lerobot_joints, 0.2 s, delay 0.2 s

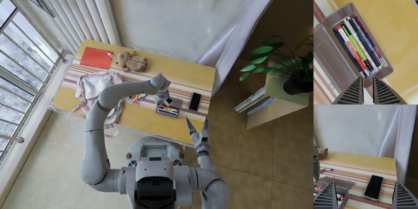R joints -128 3 9 -162 5 -16 6, 335 -265 198, 93 -1 -38, 0 -100 1, 119. L joints -48 7 121 -81 -23 18 -62, 485 -36 73, 0 1 -100, -67 74 1, 21. Camera 52 2 1277, 33 -1 -94, -1 -100 1
{"right_j1.pos": -128.2, "right_j2.pos": 3.5, "right_j3.pos": 8.9, "right_j4.pos": -162.4, "right_j5.pos": 5.4, "right_j6.pos": -16.2, "right_j7.pos": 5.7, "right_grip.pos": 99, "left_j1.pos": -48.0, "left_j2.pos": 6.8, "left_j3.pos": 120.8, "left_j4.pos": -80.5, "left_j5.pos": -23.2, "left_j6.pos": 17.9, "left_j7.pos": -61.7, "left_grip.pos": 18}

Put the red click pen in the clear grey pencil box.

{"right_j1.pos": -128.2, "right_j2.pos": 3.5, "right_j3.pos": 8.9, "right_j4.pos": -162.4, "right_j5.pos": 5.4, "right_j6.pos": -16.2, "right_j7.pos": 5.7, "right_grip.pos": 99, "left_j1.pos": -50.5, "left_j2.pos": 11.5, "left_j3.pos": 124.7, "left_j4.pos": -80.6, "left_j5.pos": -18.0, "left_j6.pos": 3.0, "left_j7.pos": -60.6, "left_grip.pos": 19}
